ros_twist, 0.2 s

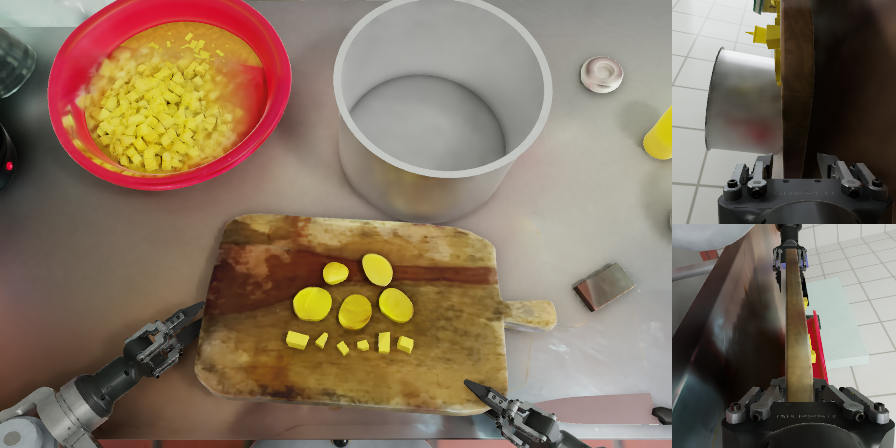R 196 -179 76, 57 81 -13, 22 0 98, 24. L 307 211 50, 66 -74 -15, -22 0 -98, 47. Camera 152 1 873, 34 1 -94, 0 -100 -1

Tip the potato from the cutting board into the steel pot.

right_twist: {linear: {x: 0.000, y: 0.000, z: 0.000}, angular: {x: 0.00, y: 0.00, z: 0.00}}
right_gripper: {position: 0.000}
left_twist: {linear: {x: 0.070, y: -0.084, z: -0.022}, angular: {x: 0.00, y: 0.00, z: 0.00}}
left_gripper: {position: 0.046}
